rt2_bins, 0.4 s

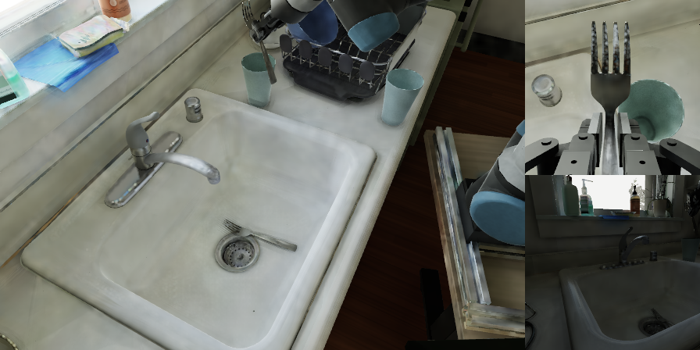R 561 -203 256, 51 -38 -77, -60 -80 0, 11. Camera 442 586 708, 10 -65 -76, -99 -15 0

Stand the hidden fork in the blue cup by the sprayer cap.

0 145 69 130 105 98 131 255
